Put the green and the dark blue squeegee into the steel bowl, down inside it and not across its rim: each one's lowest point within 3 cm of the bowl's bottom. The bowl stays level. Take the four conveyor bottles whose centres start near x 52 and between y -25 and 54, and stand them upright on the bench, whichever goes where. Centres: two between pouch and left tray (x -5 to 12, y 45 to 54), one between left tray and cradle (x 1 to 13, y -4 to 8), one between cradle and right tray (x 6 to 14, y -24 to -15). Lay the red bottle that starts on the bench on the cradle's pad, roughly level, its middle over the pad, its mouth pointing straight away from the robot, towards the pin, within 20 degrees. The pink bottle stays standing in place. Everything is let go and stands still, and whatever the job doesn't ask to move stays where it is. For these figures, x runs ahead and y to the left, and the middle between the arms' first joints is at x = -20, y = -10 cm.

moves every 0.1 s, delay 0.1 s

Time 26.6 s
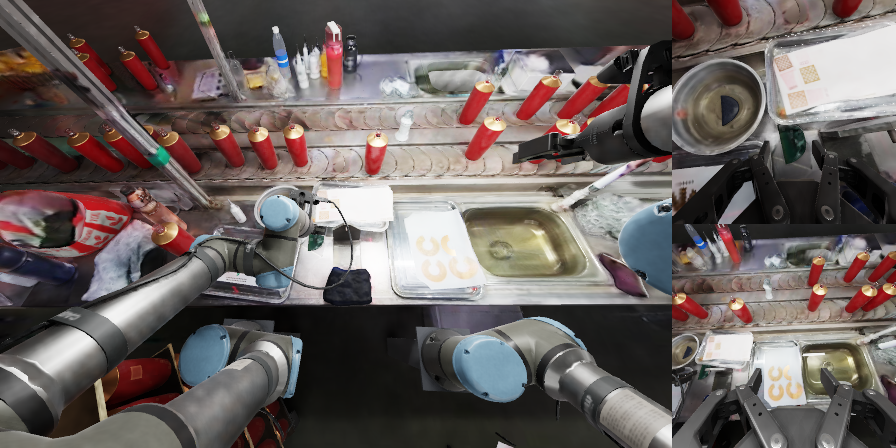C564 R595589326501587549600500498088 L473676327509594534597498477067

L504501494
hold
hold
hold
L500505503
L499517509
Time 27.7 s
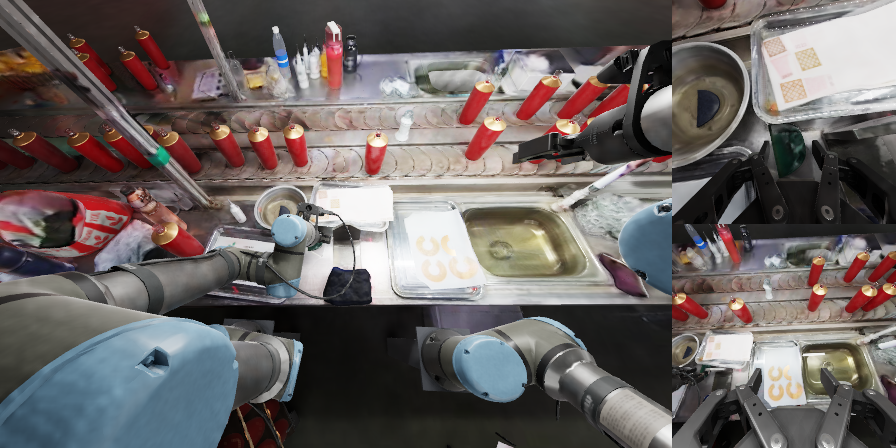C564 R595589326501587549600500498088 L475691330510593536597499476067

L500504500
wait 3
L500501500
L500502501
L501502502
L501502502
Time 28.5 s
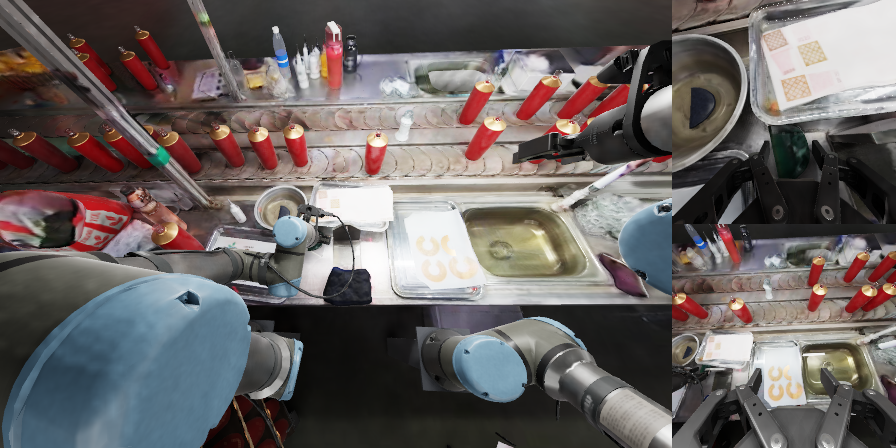C564 R595589326501587549600500498088 L474693330510593536597499476067

L501502502
L500502501
L500502501
L500502501
L500502501
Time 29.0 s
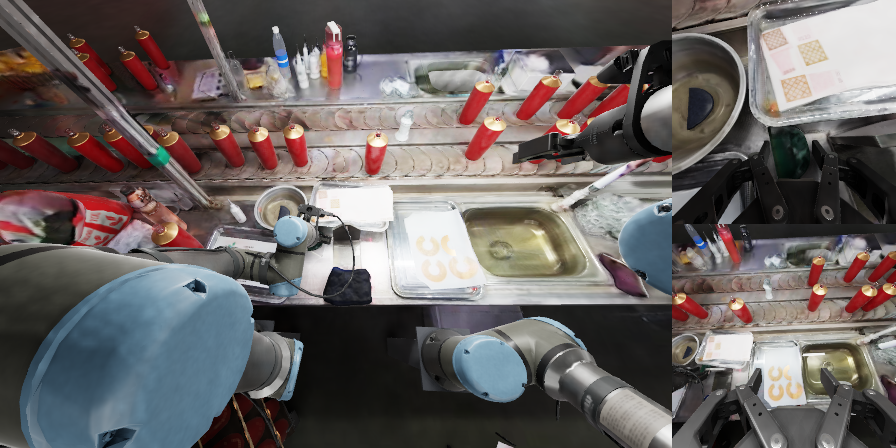C564 R595589326501587549600500498088 L475694331510593536597499476067

hold
L500501501
L500501501
L500502501
L500502501
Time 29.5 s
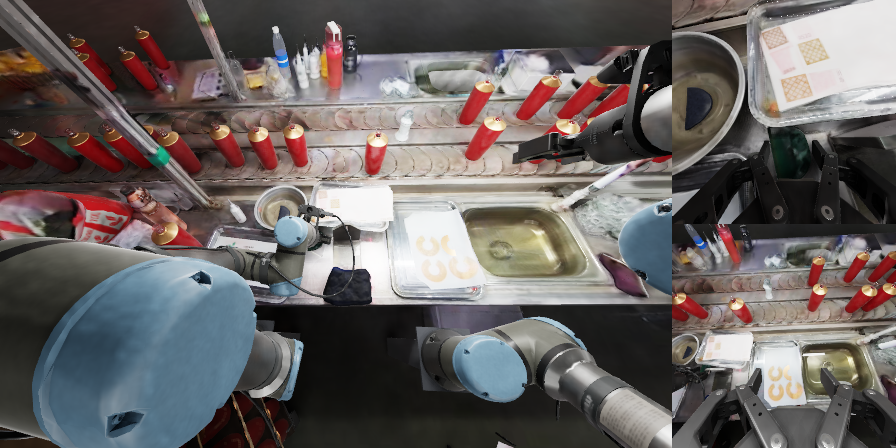C564 R595589326501587549600500498088 L475695331510593536597499476067

L501502501
hold
L500501501
L500501501
L500502501
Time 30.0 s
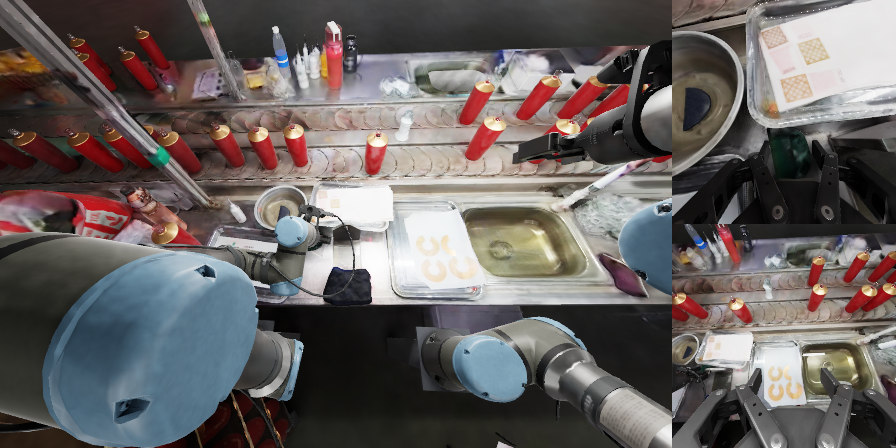C564 R595589326501587549600500498088 L475695331510593536597499476067

hold
L500502500
hold
L500502500
hold
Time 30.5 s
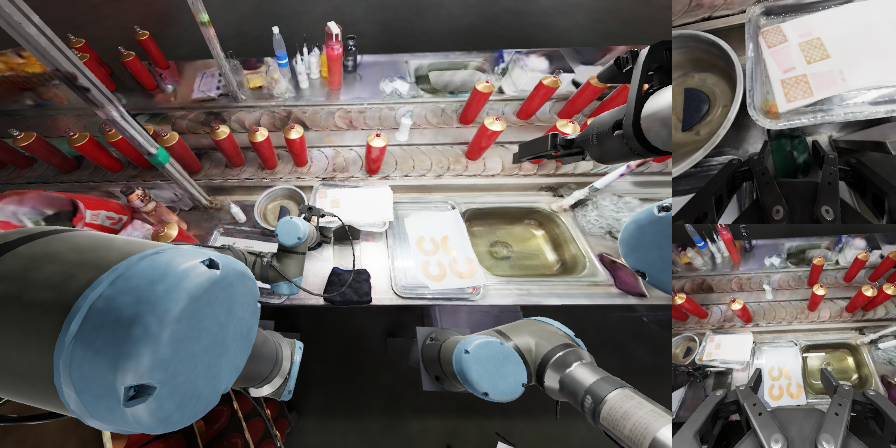C564 R595589326501587549600500498088 L475696331510593536597499476067

L500502500
L500500500
hold
L500499499
hold
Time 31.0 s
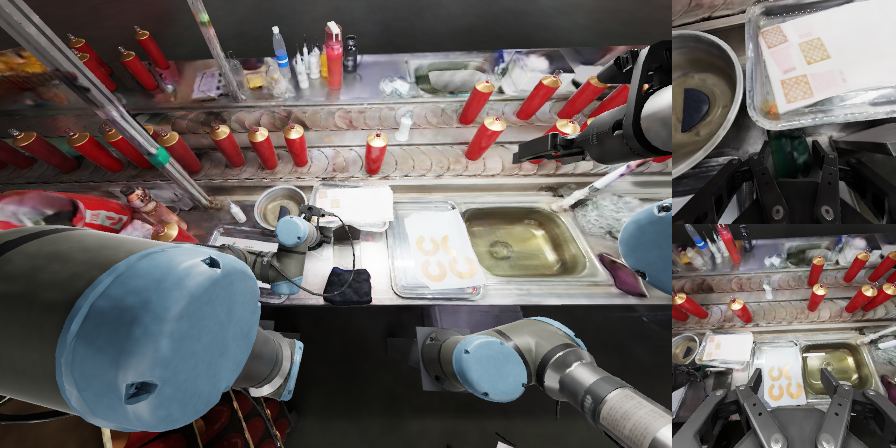C564 R595589326501587549600500498088 L475696332510593536597499476067

hold
L500499500
L500499500500500500460
L500499500501500500460
L500498500500500500460
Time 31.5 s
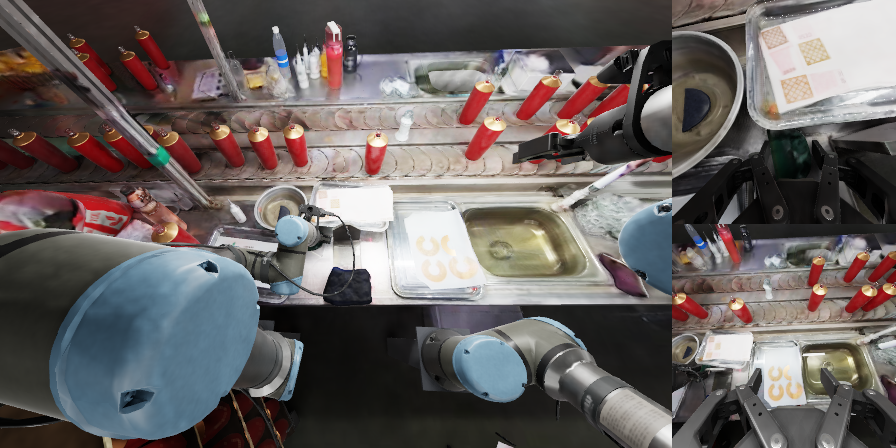C564 R595589326501587549600500498088 L475696332510593536597499476063

L500497500500500500460
L500497500500500500460
L500498500500500500460
hold
hold
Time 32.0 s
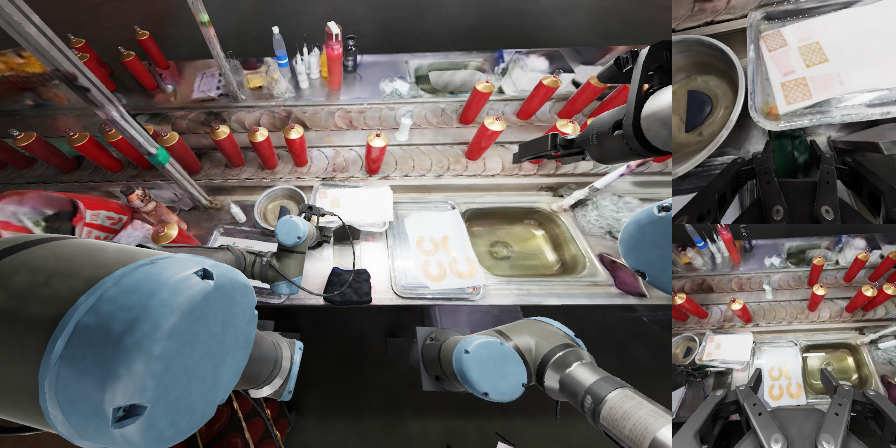C564 R595589326501587549600500498088 L475695332510593536597499476060

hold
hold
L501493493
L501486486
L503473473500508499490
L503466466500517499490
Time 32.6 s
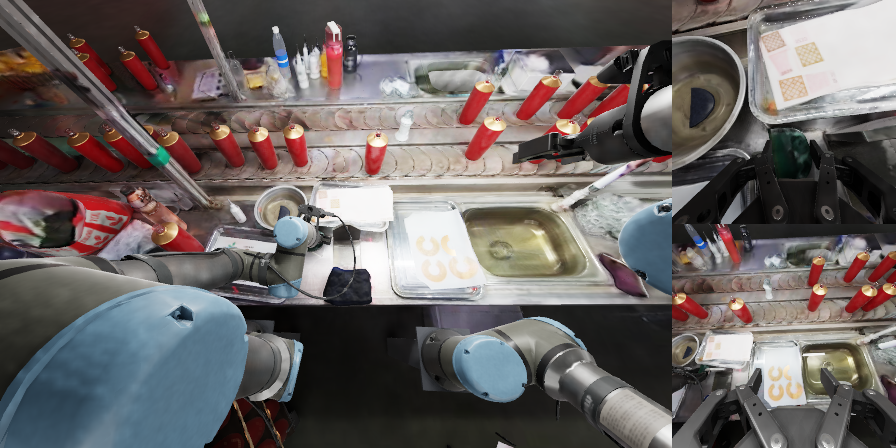C564 R595589326501587549600500498088 L475691328510593536597499475059

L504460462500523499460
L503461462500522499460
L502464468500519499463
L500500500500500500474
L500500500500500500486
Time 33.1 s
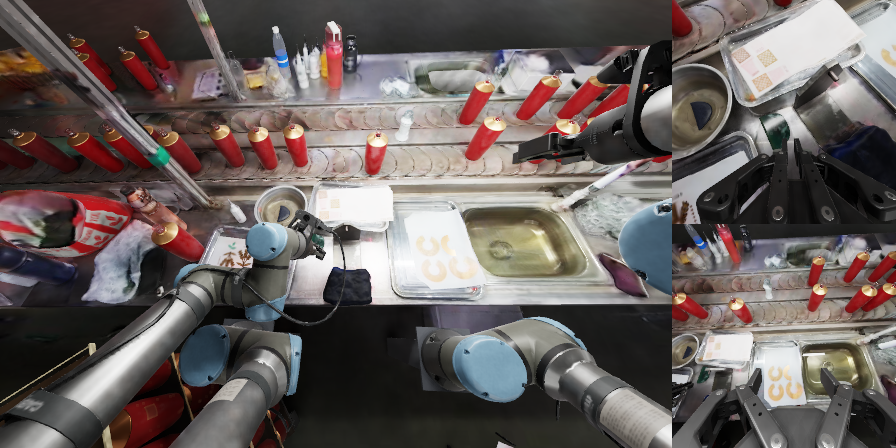C564 R595589326501587549600500498088 L477675314522592532585498448007

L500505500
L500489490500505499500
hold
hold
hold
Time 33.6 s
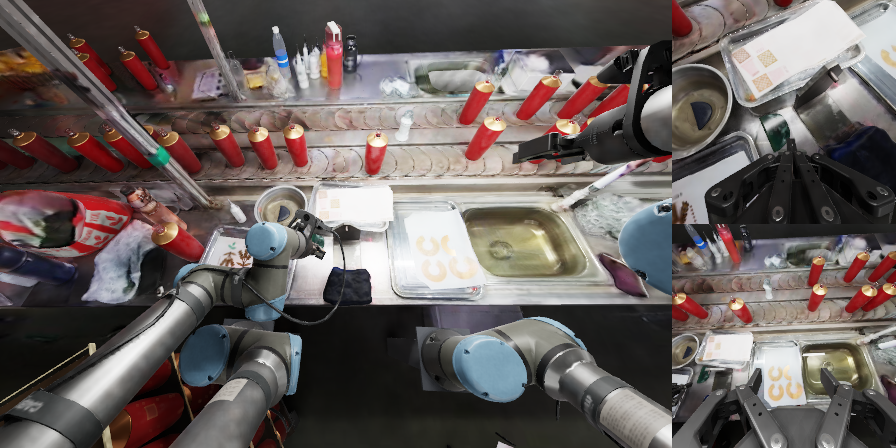C564 R595589326501587549600500498088 L477676314522592531586497449000

hold
L499501502497497501540
L499501503495495503540
L499500505493494503540
L499500504494495503540
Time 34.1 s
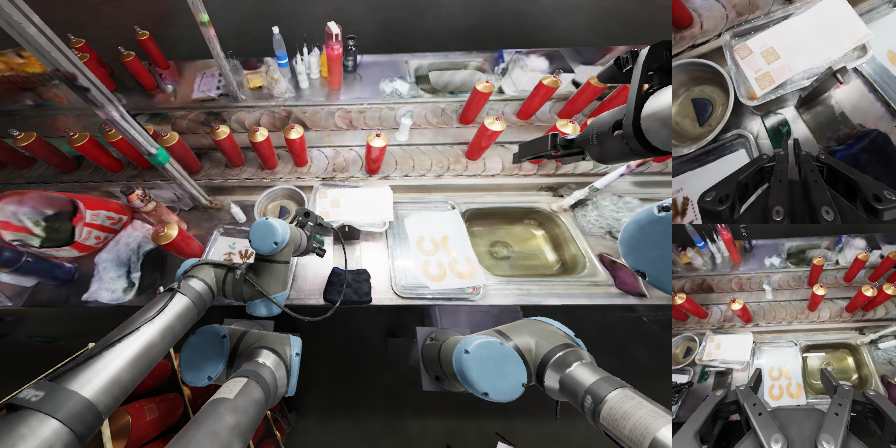C564 R595589326501587549600500498088 L476676314519594528588497452017

L499500504494495502540
L499500503495495502529
L499499503495496502517
L499500503496496502506
L500500503496497502500
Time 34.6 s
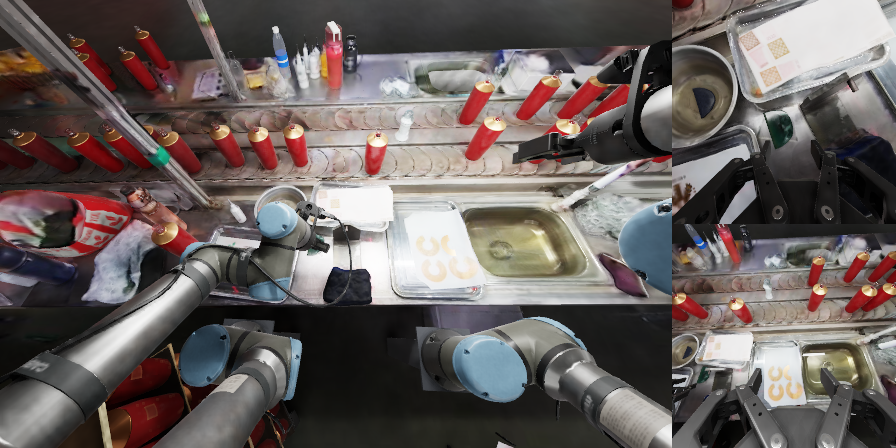C564 R595589326501587549600500498088 L476676316514597521591496460064

L500500503497497501500
L500499502498498501500
L499500502498497501500
L499500502497497502500
L500500503496497502500
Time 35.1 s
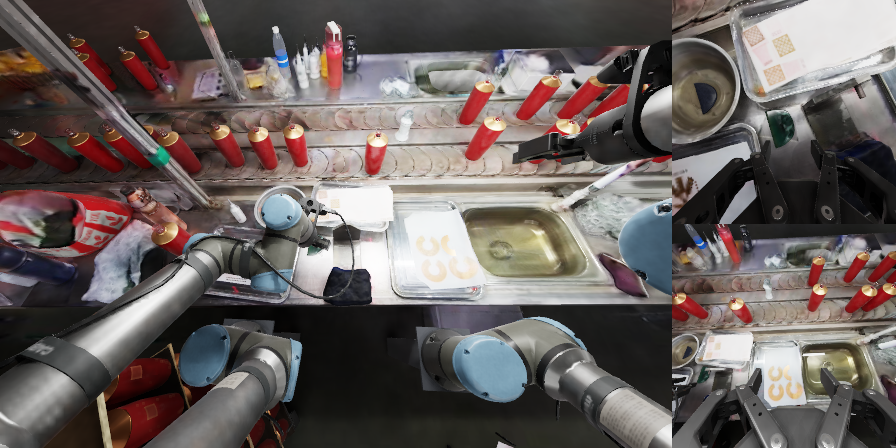C564 R595589326501587549600500498088 L476676317511598518593496464064

L500500503496497502500
L500500503496497501500
L499500502496497501500
L499500502497497501500
L499500502498497501500
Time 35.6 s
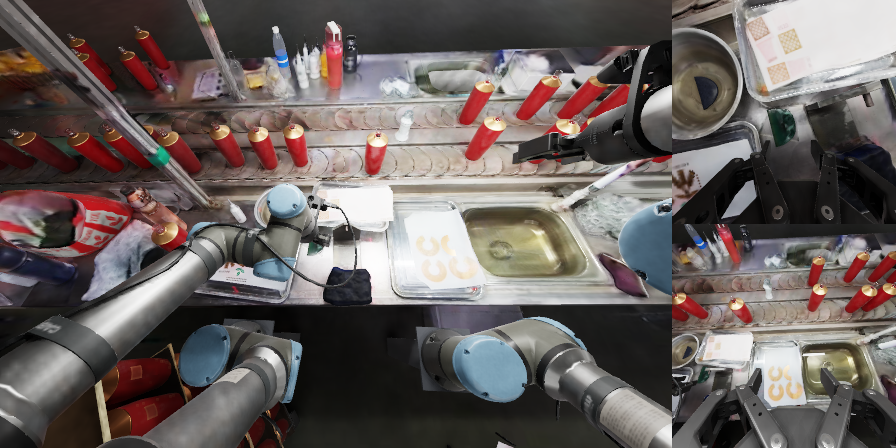C564 R595589326501587549600500498088 L476676318508599512595496469064

hold
hold
hold
hold
L500510503497498501500
L499534509490491504500
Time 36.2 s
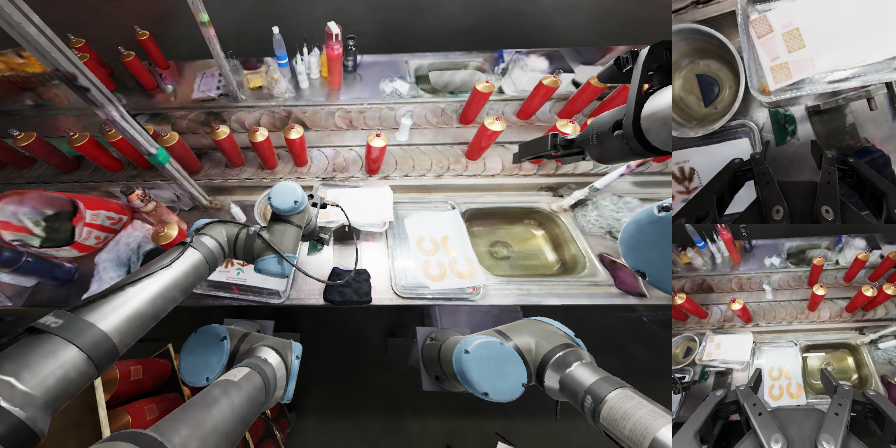C564 R595589326501587549600500498088 L475676318507599510596496471064

L498557513484486506500
L497555510486486506500
L498531504493493503500
L499508501
hold
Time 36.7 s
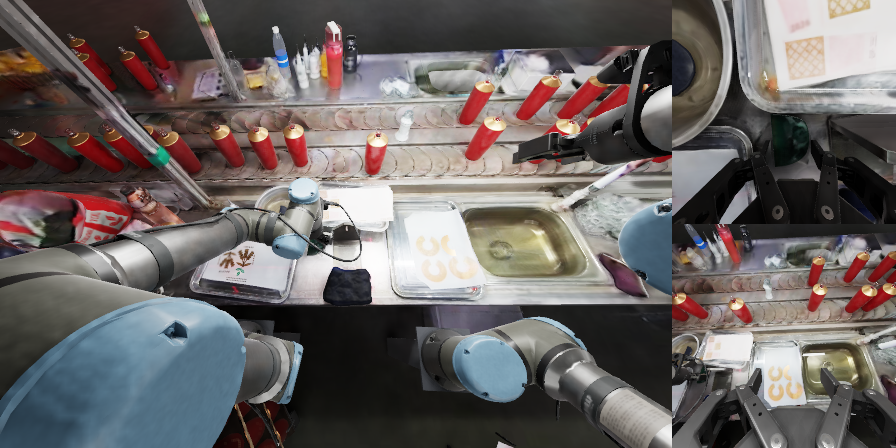C564 R595589326501587549600500498088 L474694322500600495599499487064

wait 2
L500501500
L500502501
L500503501
L500503500
L500503500
L500504499
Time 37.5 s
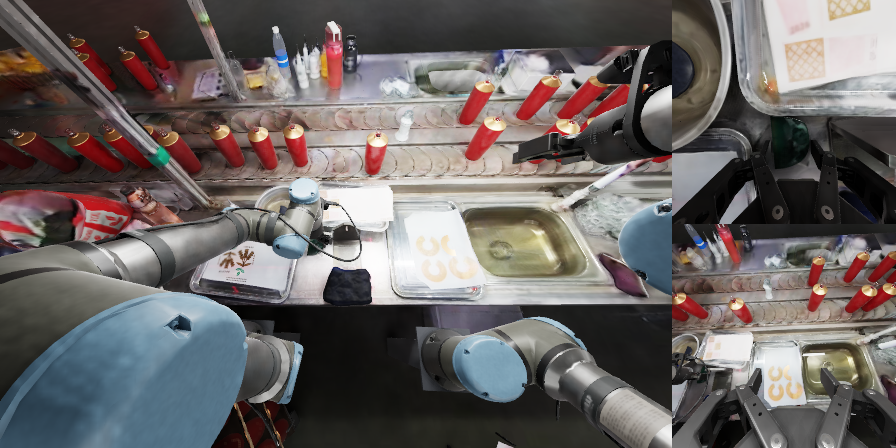C564 R595589326501587549600500498088 L475694322501600495599499487064

L500503499
L500503499
hold
L500502499
L500502499
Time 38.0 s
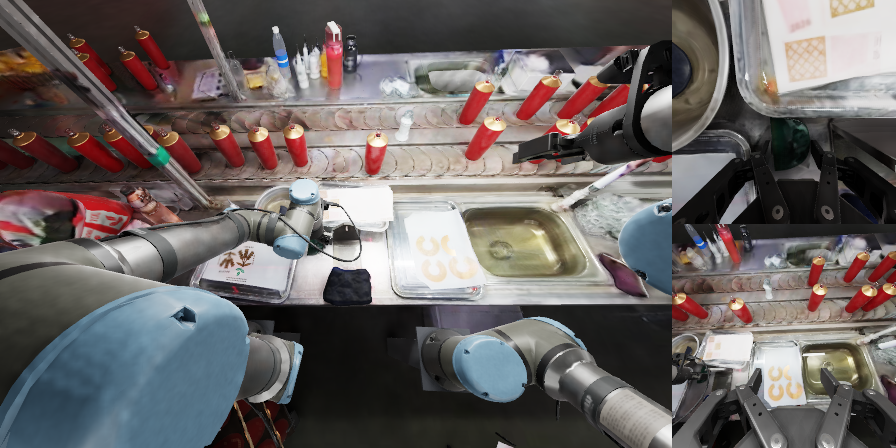C564 R595589326501587549600500498088 L475695322501600495599499487064

L500502499
L500502500
L500502499
L500502500
hold
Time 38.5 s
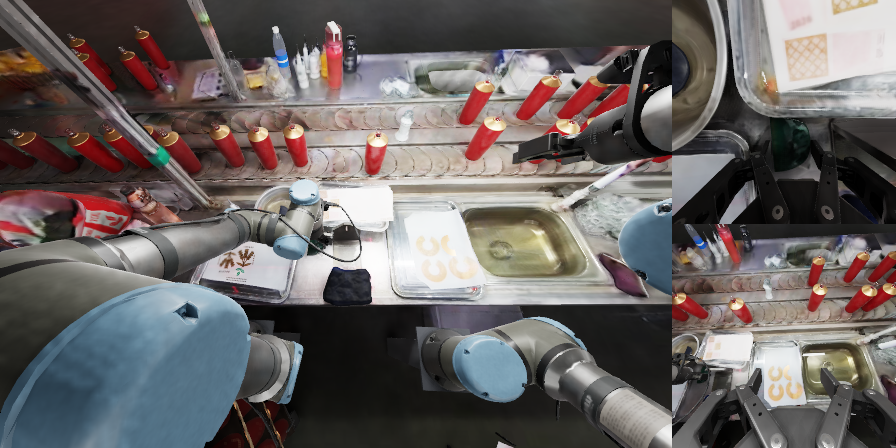C564 R595589326501587549600500498088 L474696322501600495599499487064

L500501500
L500501500
L500502500
hold
L500500500
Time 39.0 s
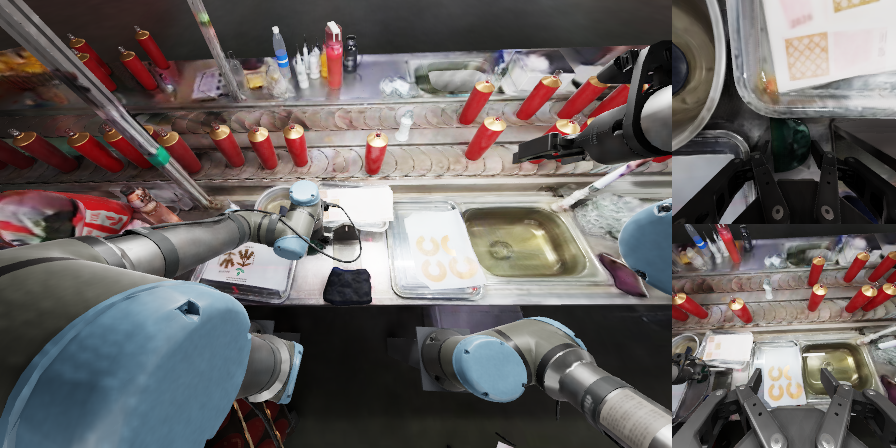C564 R595589326501587549600500498088 L474696322501600495599499487064

L500500500
hold
L500498500
hold
L500498500
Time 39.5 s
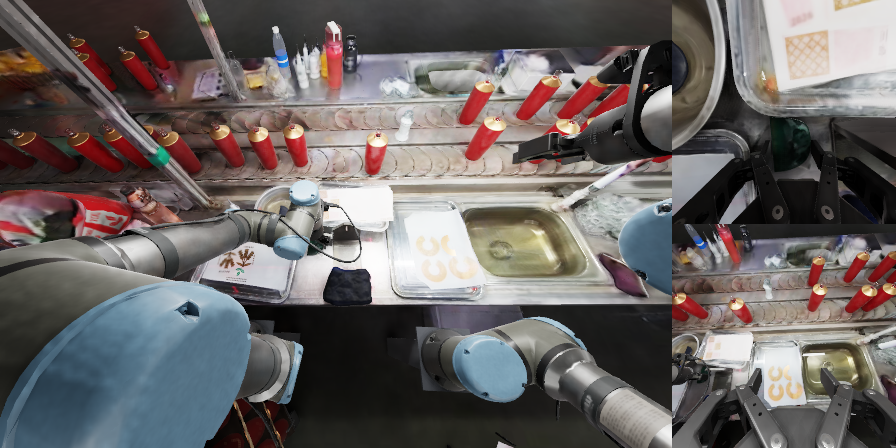C564 R595589326501587549600500498088 L474696322500600495599499487064

hold
L500498501500500500460
L500499501500500500460
L500497501500500500460
L500496500501500500460
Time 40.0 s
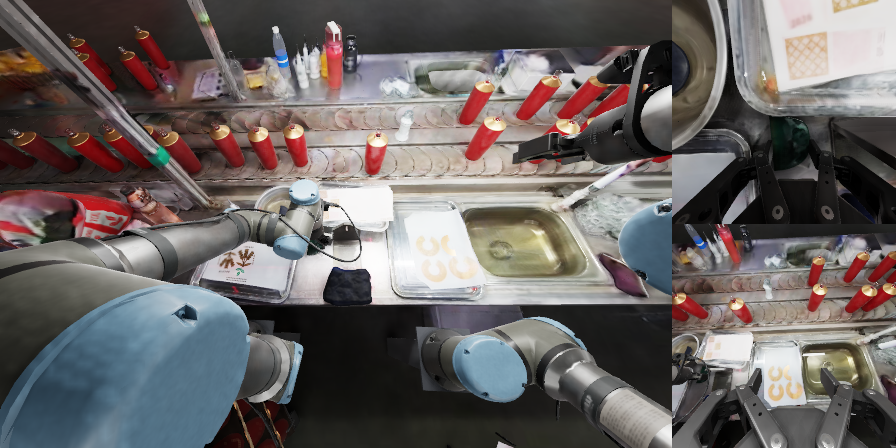C564 R595589326501587549600500498088 L474696322500600495599499487057

L500496500500500500460
L500498500500500500460
hold
hold
hold
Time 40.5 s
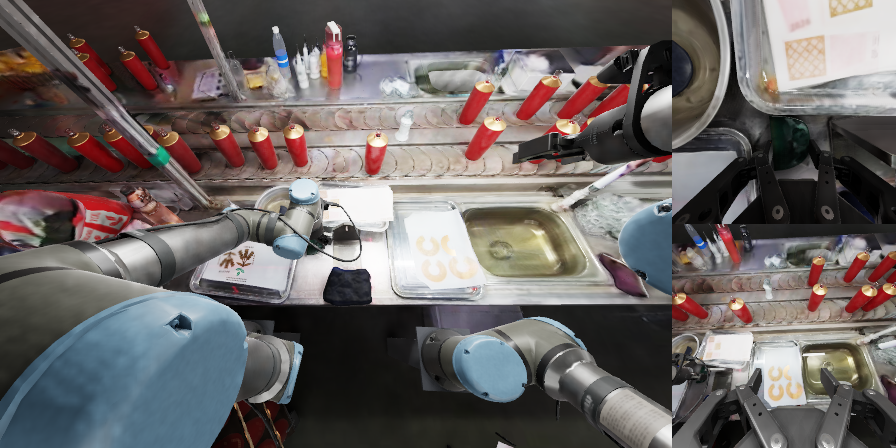C564 R595589326501587549600500498088 L474694322501600495599499487057

L500495498
L501489496
L504478491500507500490
L507472488501514499490
L510469486501520499490
L510470487500519499490
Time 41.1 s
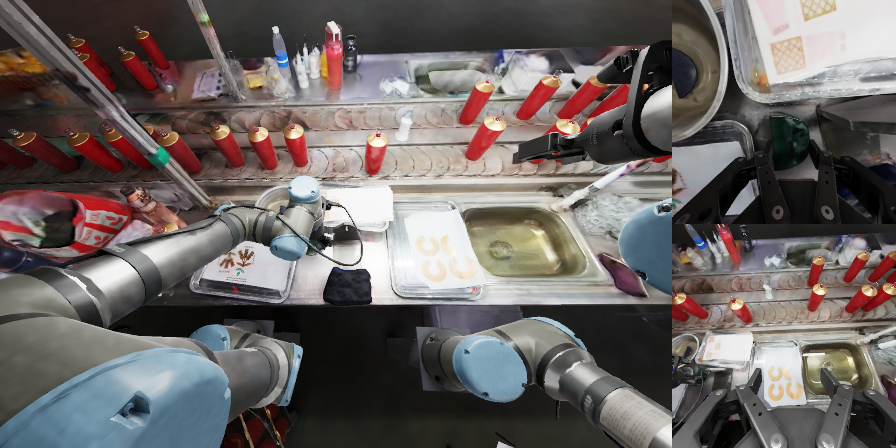C564 R595589326501587549600500498088 L476687319501600495597498476057

L511473488500517500490
L509476489500515500490
L506486494500509500490
L502494498500504500490
hold
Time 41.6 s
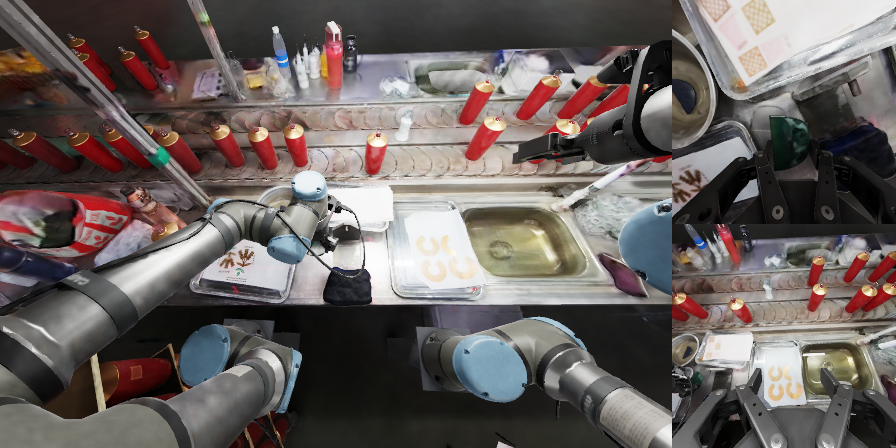C564 R595589326501587549600500498088 L480677314500600495589498455057

hold
hold
hold
L495498508
L482493528500503499490
L462487554500507499490
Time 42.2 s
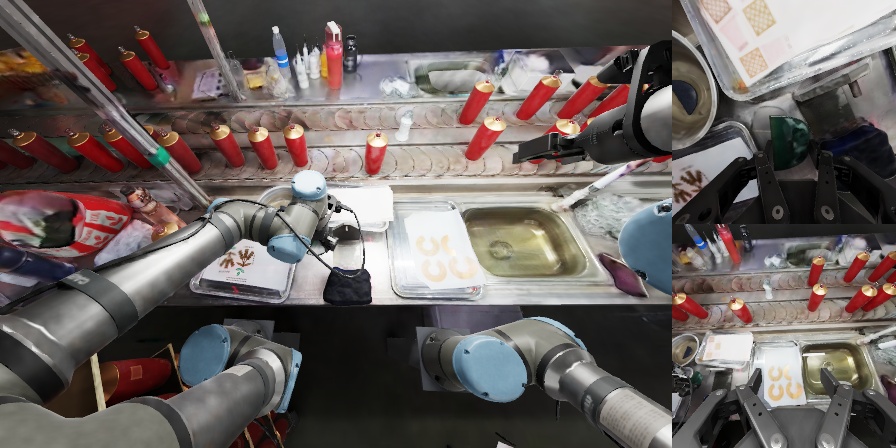C564 R595589326501587549600500498088 L479677316500600495589498454057

L444484571500510499490
L434484572500511500490
L435486560500510500490
L452490539500507500490
L476495518
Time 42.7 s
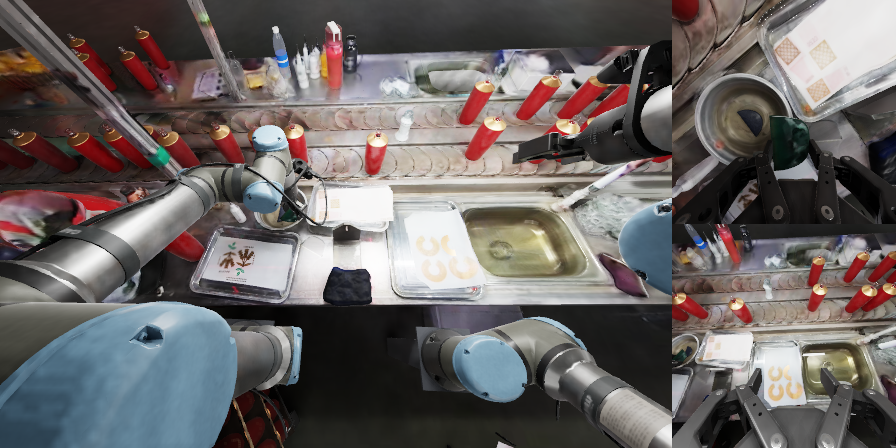C564 R595589326501587549600500498088 L454670343500600495581497442057

L494499505
hold
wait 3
L496507504500502500490
L488524513500508500490
L477545522500514499490
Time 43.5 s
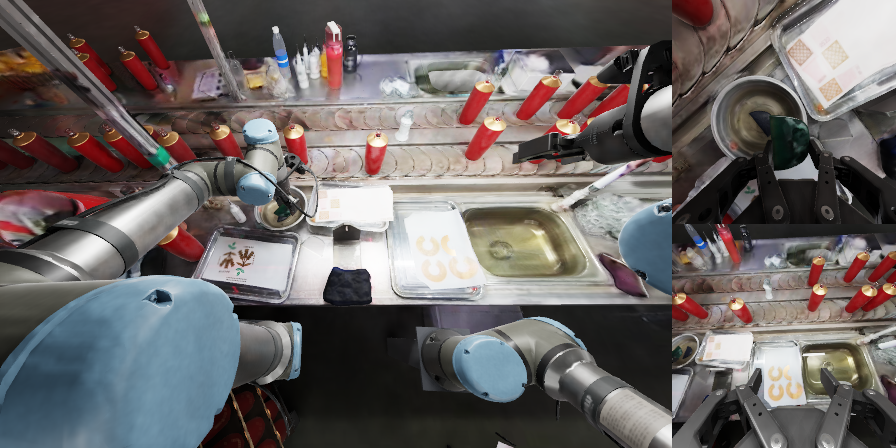C564 R595589326501587549600500498088 L450671347500600495579497439057

L470559524499519499490
L470558519499518499490
L478542512500513500490
L489521504500506500490
L497505501
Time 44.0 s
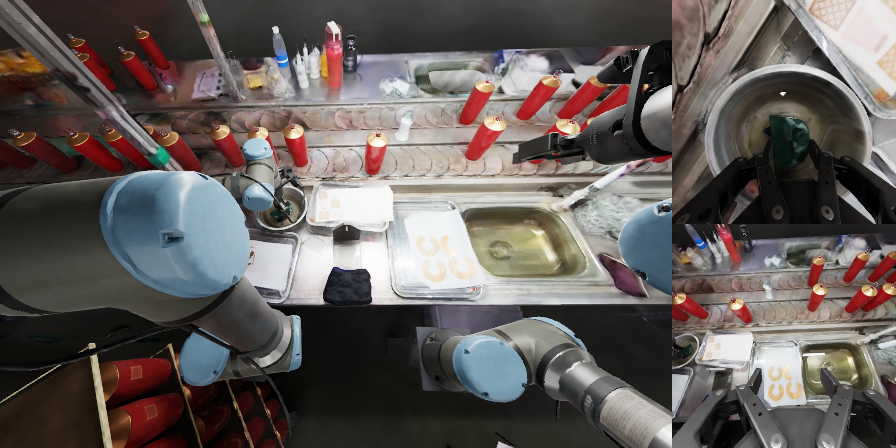C564 R595589326501587549600500498088 L439692356500600495563496422057

hold
hold
hold
hold
L500501499500500500514
L500501499500500500513
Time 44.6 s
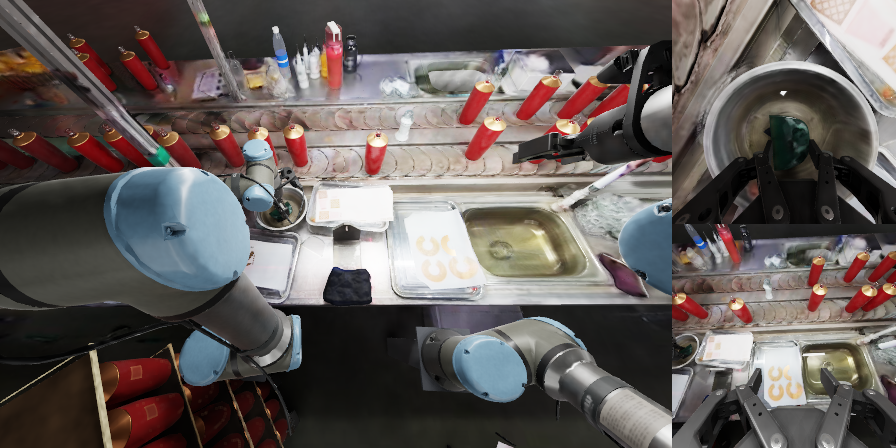C564 R595589326501587549600500498088 L438693356500600495562496422057

L500498499500500500513
L500496500500500500510
L499492499
L498489498501498500500
L497487497506492502500
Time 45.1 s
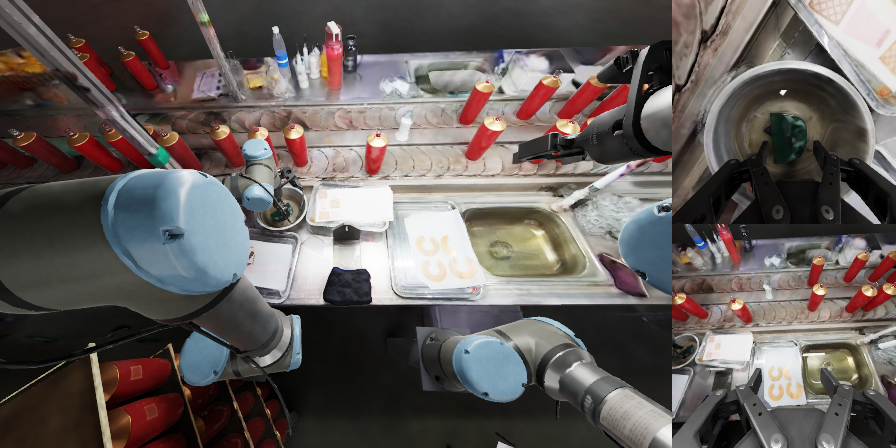C564 R595589326501587549600500498088 L438691355500600494562496422070

L497488496510486503500
L497489496513483504500
L497489496513483504500
L497489495513482504500
L497489494513482504500
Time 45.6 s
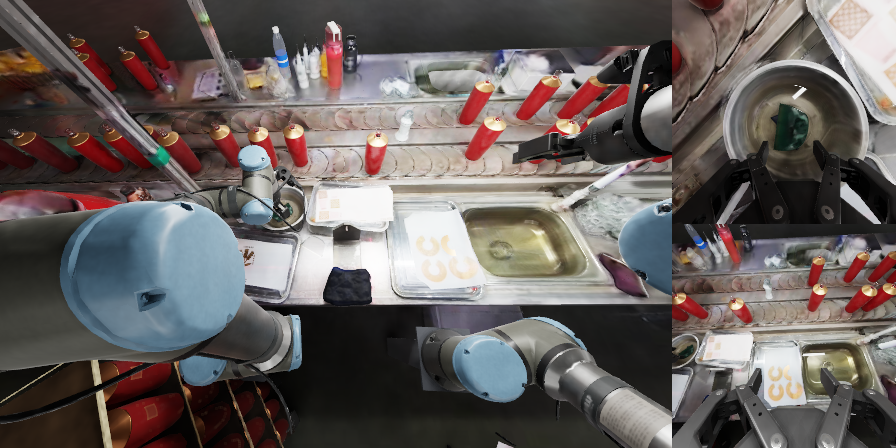C564 R595589326501587549600500498088 L437686354494599510578511438070

L497490494512482504500
L496490494512483504500
L496490494513483504500
L496490494513483504500
L496490494513482504500
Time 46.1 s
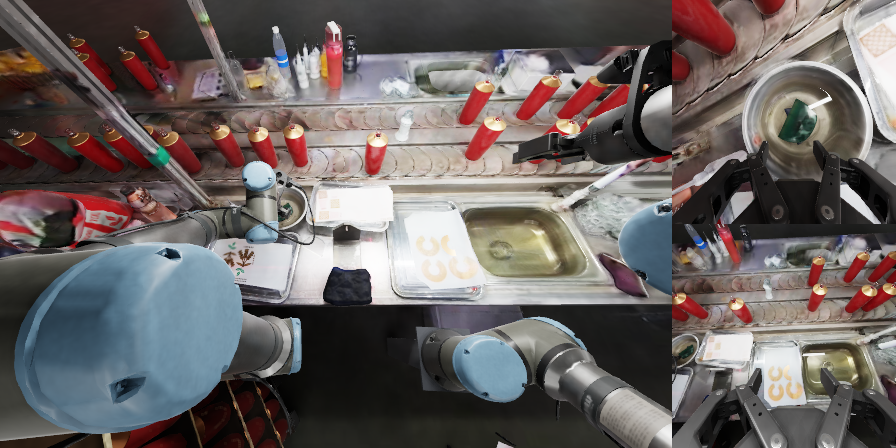C564 R595589326501587549600500498088 L435682351483595526590526466070

L496490493512482504500
L496490493513483504517
L496491493513483504517
L496492494511485503516
L497493494509486503505
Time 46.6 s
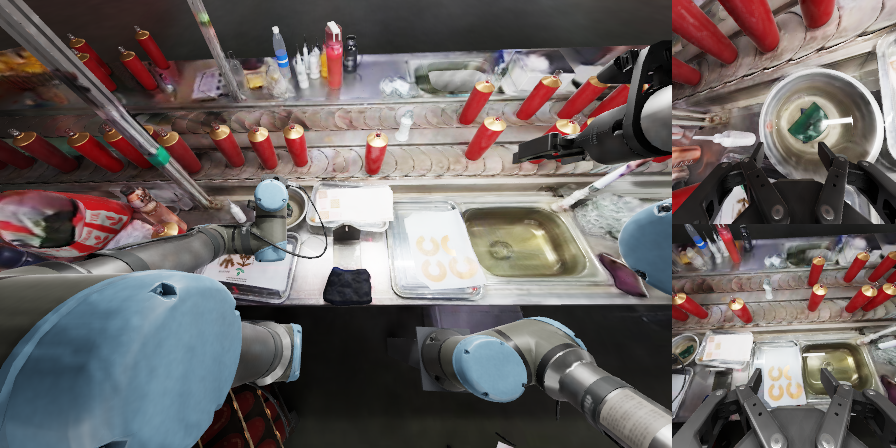C564 R595589326501587549600500498088 L432678348468587538594535498084

L498496496505492502500
L500498498503497501500
hold
hold
hold
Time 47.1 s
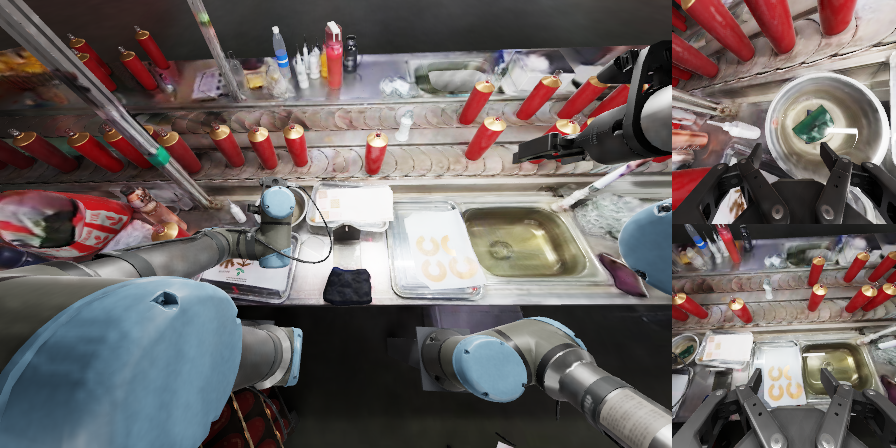C564 R595589326501587549600500498088 L432676347463584540592537509087

hold
L495500499501497500500
L480499497505490502500
L459496493511480504500
L441493486517471506500
L429489477521464507500
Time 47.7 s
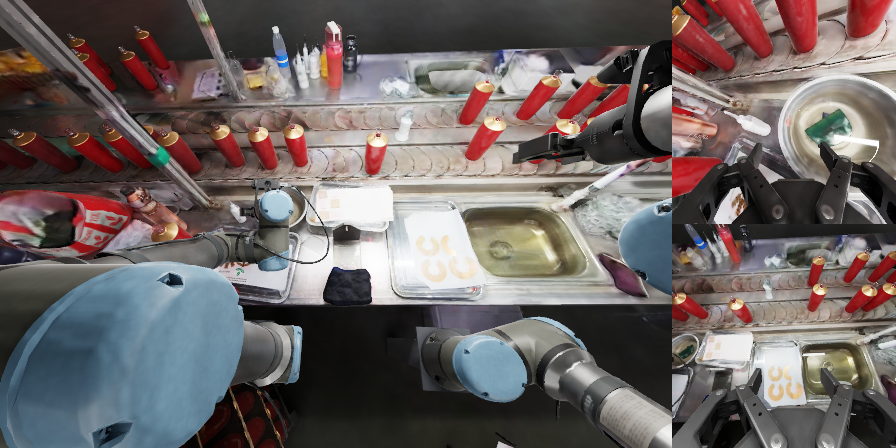C564 R595589326501587549600500498088 L423675345454579541589538526087

L424484466525460508500
L424479456528459509500
L431475447529460510500
L441474443527463511500
L454474445524468510500
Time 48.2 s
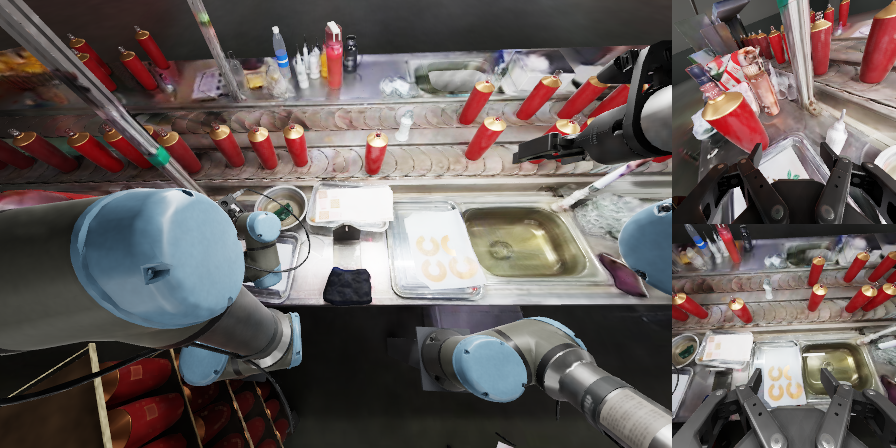C564 R595589326501587549600500498088 L390667328422555529548523584087

L467479454520476508500
L481486470513485505500
L492494486506494503500
L498498497
hold
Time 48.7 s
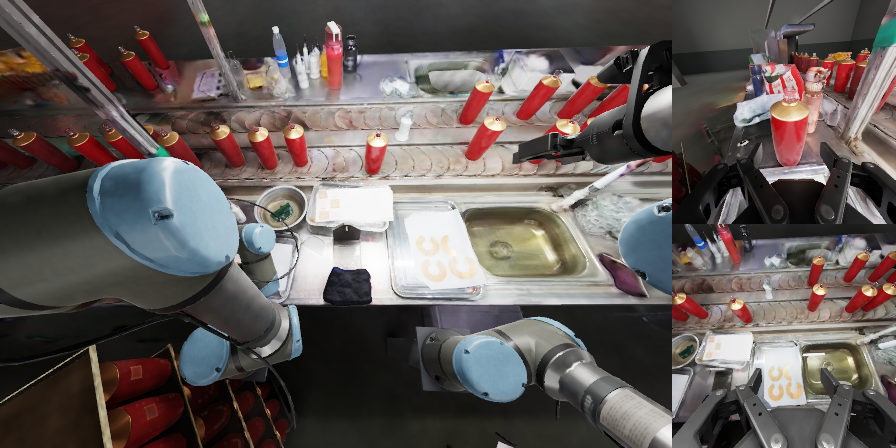C564 R595589326501587549600500498088 L379659312410541517520505598087

hold
hold
L496502502500499499500
L486508505
L472515509500499498500
L461520510
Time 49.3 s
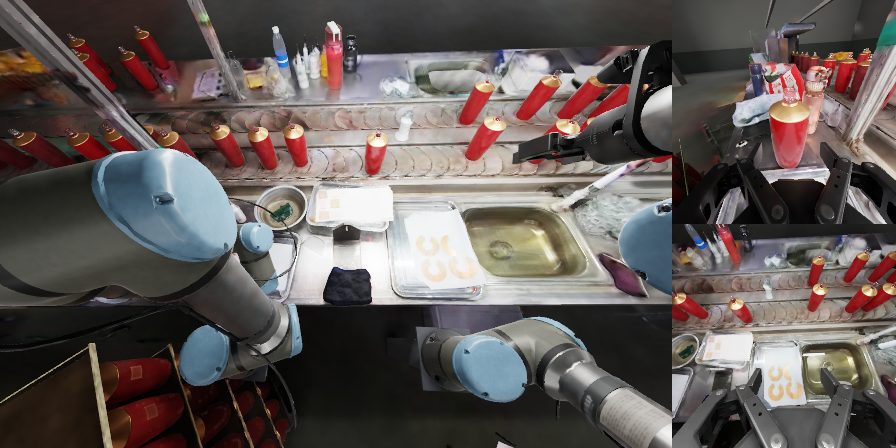C564 R595589326501587549600500498088 L376661313411542516520505598087

L457520509
L462517505500501501500
L473511502
L488505500
L497501500
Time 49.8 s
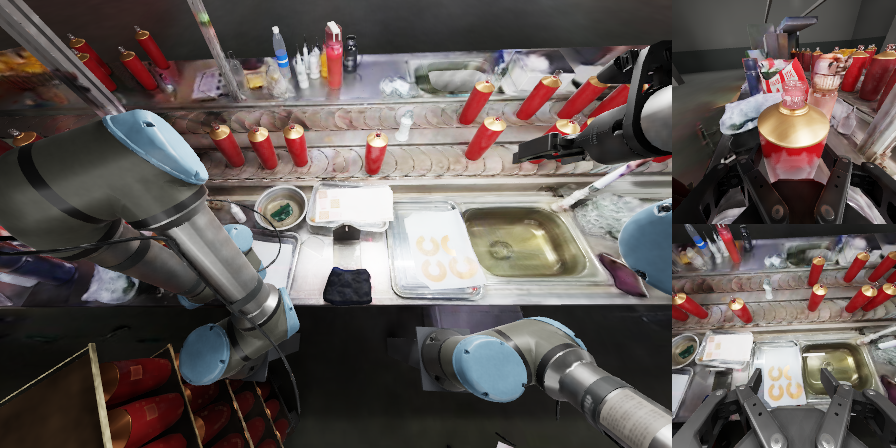C564 R595589326501587549600500498088 L360668316411542516520505598087

hold
hold
hold
L500500500500500500460
L500500500500500500460
L500500500500500500460
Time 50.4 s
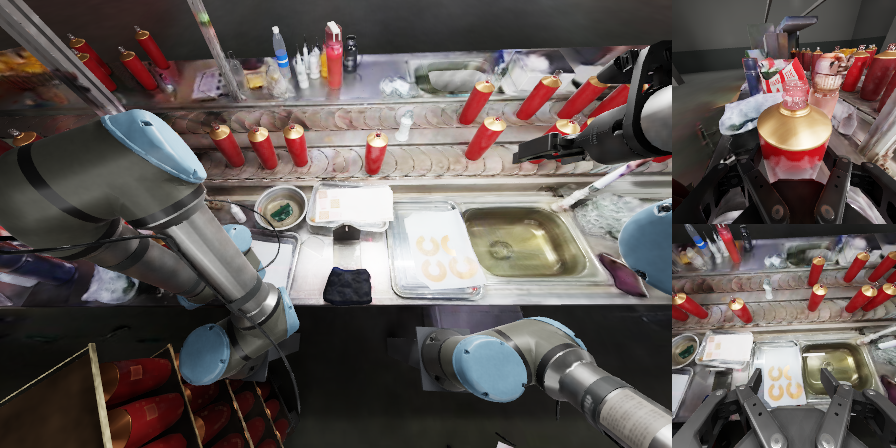C564 R595589326501587549600500498088 L359668316411542516520505598082

L500500500500500500460
L500490500500500500460
L501479500500500500460
L503459500498502499490
L505448500496504497490
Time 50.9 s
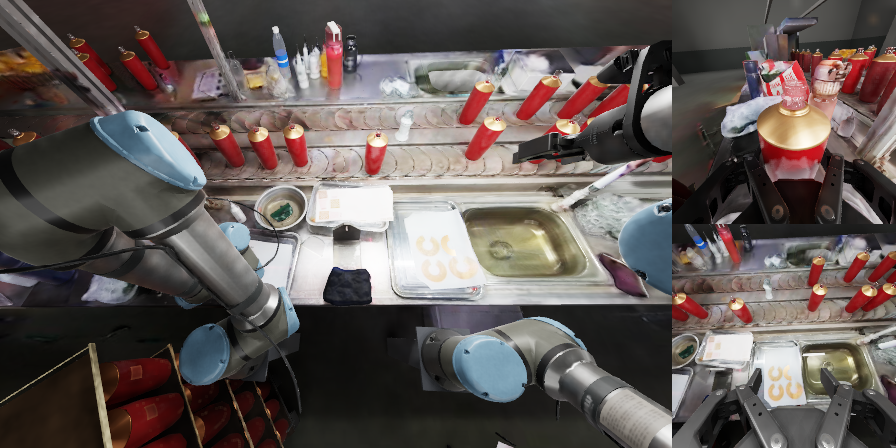C564 R595589326501587549600500498088 L360664316411542516520505598076

L509440500494506495490
L511442500493506494490
L517443499493507493490
L521444499493507493490
L528447498493507493490
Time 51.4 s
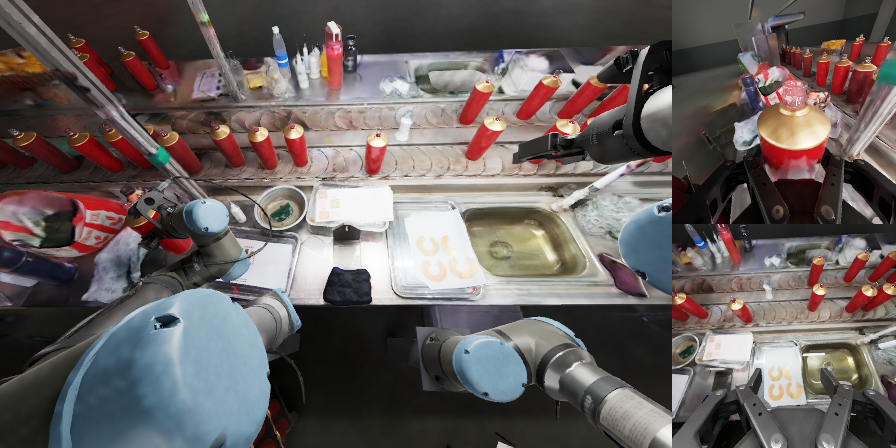C564 R595589326501587549600500498088 L365639315417552519530513594076

L532450499493507494490
L534459498494506494490
L533467498495506495490
L520482499497503497490
L508491500
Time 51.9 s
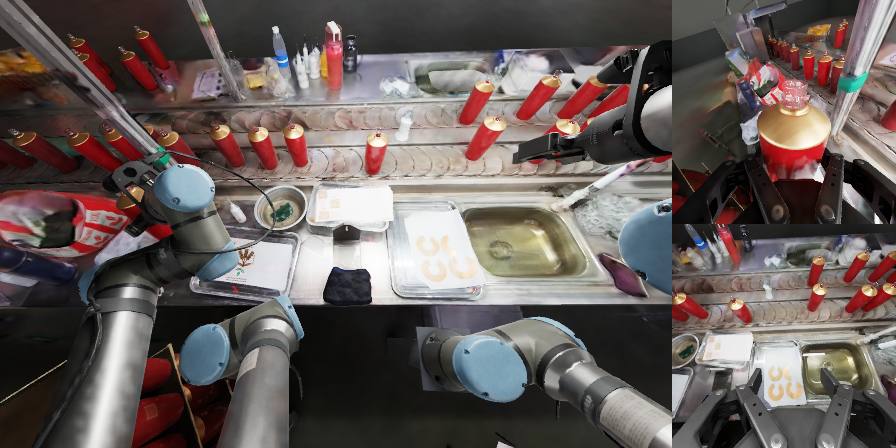C564 R595589326501587549600500498088 L379621315425562521541519589076

hold
hold
hold
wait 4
L507505505498503498490
L527521516494510492490
